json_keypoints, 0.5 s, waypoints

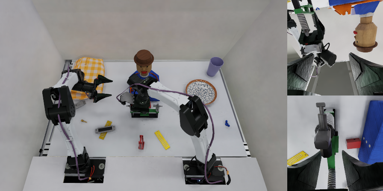R 298 5 85, 0 26 -97, 100 -1 0, 47. L 383 194 169, 6 -91 -40, 99 0 14, 84. Camera -139 -17 935, 53 2 -85, 1 -100 -2
{"right": {"points": [297.5, -25.8, 201.5, 264.1, 5.0, 85.5, 330.9, 4.6, 85.4]}, "left": {"points": [375.8, 303.9, 216.8, 434.2, 194.3, 176.1, 331.7, 194.1, 161.4]}}

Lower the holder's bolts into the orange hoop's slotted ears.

{"right": {"points": [294.0, -25.4, 197.5, 260.7, 7.3, 81.9, 328.6, 6.5, 82.0]}, "left": {"points": [376.1, 303.8, 217.3, 434.5, 194.1, 176.8, 331.9, 194.0, 161.8]}}
